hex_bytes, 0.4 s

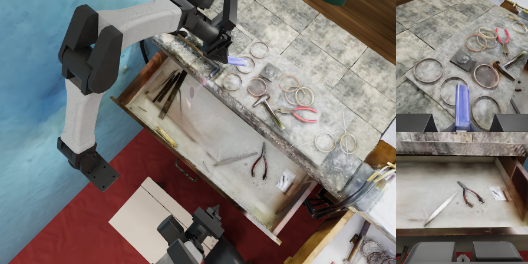R 54 877 -37, 62 41 67, 74 -2 -67, 0. L 77 707 415, 77 62 -18, -10 -17 -98, 19. Camera 755, -1 97 24, 100 1 0

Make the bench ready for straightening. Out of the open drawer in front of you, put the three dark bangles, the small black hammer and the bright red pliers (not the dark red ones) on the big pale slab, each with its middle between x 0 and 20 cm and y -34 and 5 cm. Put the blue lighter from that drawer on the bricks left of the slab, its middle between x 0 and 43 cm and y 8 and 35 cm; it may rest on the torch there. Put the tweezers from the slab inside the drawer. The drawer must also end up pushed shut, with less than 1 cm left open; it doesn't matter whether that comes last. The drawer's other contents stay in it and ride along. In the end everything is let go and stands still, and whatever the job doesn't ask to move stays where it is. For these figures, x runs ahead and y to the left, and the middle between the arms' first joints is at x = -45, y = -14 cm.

70C6BB83C86881D812FFF7F14257F593A8A17A7E58
